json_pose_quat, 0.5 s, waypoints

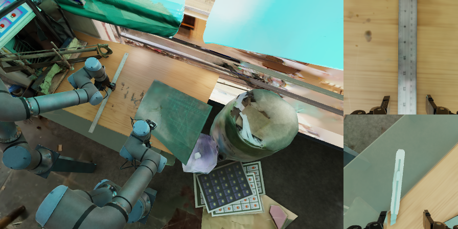R 361 -225 51, -2 3 -100, 70 71 1, 54. L 595 166 26, 0 0 -100, -7 100 0, 54. Camera 212 -455 1273, 28 11 -95, 38 -93 0
{"right": {"position": [0.361, -0.225, 0.051], "rotation": [0.015, -0.378, -0.925, -0.013], "gripper": 0.054}, "left": {"position": [0.595, 0.166, 0.026], "rotation": [0.000, 0.037, -0.999, -0.001], "gripper": 0.054}}

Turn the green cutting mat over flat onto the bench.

{"right": {"position": [0.512, -0.388, 0.059], "rotation": [0.045, -0.180, -0.976, -0.111]}}
